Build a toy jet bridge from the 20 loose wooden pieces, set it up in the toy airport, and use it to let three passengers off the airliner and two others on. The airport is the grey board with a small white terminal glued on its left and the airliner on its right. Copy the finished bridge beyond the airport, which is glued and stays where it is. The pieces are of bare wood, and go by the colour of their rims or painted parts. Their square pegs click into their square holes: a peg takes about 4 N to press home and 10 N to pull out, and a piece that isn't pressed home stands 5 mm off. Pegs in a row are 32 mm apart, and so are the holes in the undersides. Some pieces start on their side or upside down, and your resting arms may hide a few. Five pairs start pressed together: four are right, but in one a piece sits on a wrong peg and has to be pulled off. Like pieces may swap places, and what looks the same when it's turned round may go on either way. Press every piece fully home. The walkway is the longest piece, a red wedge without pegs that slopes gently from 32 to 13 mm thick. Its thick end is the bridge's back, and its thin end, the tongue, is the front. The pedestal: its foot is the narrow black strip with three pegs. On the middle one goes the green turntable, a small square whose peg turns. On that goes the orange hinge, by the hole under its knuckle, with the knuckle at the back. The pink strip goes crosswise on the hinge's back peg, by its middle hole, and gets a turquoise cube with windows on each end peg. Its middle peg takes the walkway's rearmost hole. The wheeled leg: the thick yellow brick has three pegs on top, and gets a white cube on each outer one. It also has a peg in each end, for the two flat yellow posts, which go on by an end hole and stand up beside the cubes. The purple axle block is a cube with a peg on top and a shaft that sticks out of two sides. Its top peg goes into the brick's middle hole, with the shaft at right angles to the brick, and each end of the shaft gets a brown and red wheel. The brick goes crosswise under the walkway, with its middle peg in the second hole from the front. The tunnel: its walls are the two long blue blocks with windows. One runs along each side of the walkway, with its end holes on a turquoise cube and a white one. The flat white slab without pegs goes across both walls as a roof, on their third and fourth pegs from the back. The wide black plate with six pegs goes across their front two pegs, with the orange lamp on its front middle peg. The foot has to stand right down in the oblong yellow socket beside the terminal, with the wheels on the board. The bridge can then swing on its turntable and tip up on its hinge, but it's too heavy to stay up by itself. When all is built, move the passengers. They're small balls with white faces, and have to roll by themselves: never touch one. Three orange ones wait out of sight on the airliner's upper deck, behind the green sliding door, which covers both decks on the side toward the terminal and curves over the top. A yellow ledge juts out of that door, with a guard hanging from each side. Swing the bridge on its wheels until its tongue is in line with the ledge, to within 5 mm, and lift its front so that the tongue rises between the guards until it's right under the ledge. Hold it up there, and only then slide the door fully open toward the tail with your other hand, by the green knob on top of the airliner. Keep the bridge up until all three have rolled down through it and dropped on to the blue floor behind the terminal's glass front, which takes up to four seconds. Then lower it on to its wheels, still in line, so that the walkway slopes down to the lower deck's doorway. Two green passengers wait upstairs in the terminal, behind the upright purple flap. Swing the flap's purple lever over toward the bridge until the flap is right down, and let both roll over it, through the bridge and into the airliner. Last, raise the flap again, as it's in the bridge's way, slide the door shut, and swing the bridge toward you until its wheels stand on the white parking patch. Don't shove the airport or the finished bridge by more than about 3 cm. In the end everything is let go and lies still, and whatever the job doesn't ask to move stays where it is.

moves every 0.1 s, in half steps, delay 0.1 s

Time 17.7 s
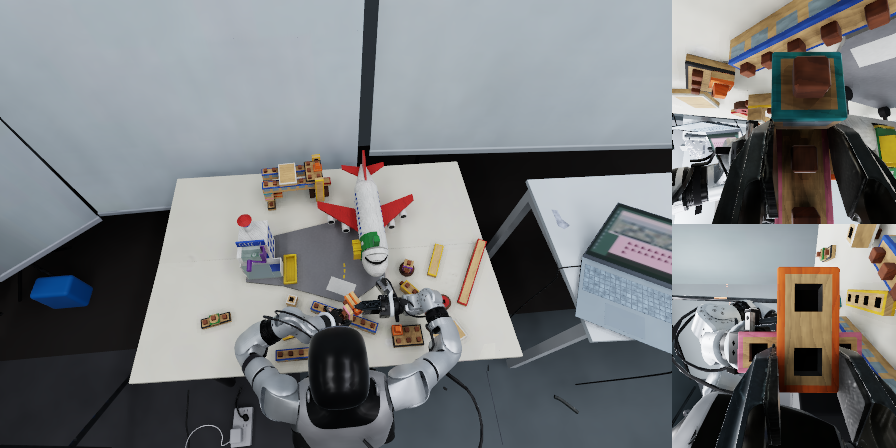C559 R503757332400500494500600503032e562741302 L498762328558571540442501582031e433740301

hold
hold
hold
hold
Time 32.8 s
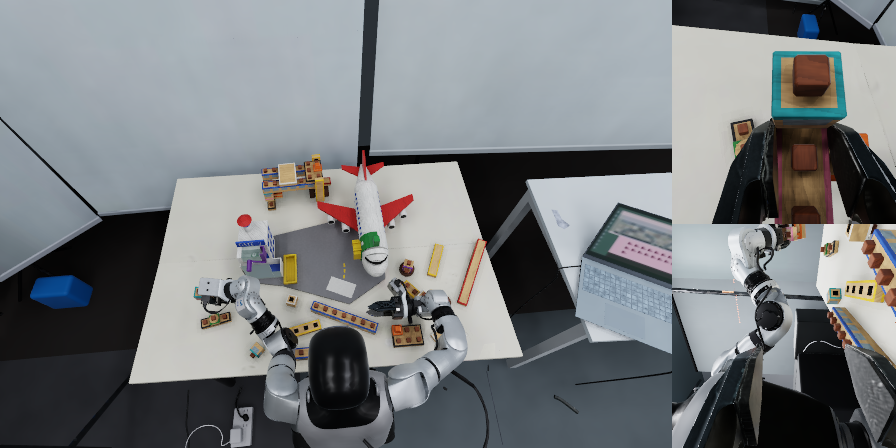C559 R512758331400496493496600504052e565737302 L391756342419558507498485599031e451749305

L509528493483508485490
L510520499487508490490
L507512500490506494490
L508506502491508495490
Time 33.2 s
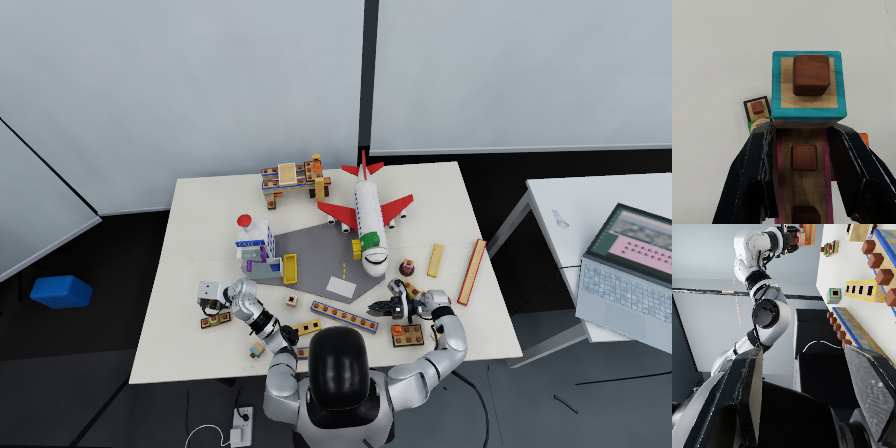C559 R512758331400496493496600504052e565737302 L392763339426567503499494600031e452748306

L507506504491508495490
L505504503493506496490e508488510
L502504504495506497490e510488511
L502500501493504500490
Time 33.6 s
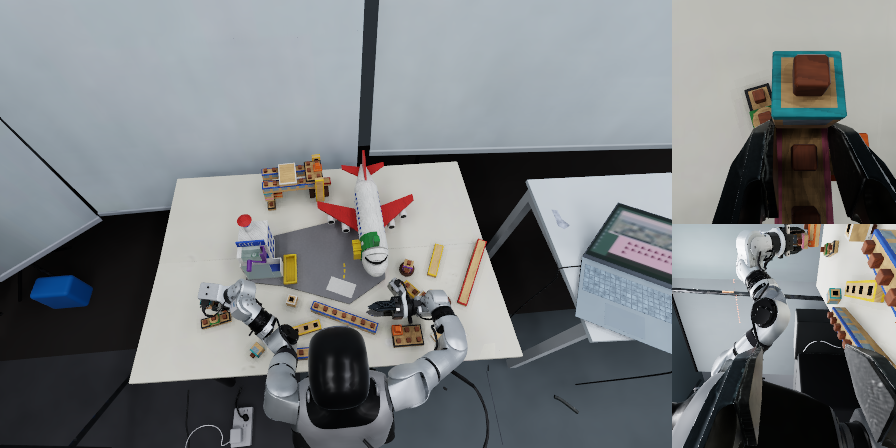C559 R512758331400496493496600504052e565737302 L394766339431572503501497600031e452747306

L499496502494504503490
L500490507497506505490
L503488511499506506490
L501486510499504506490
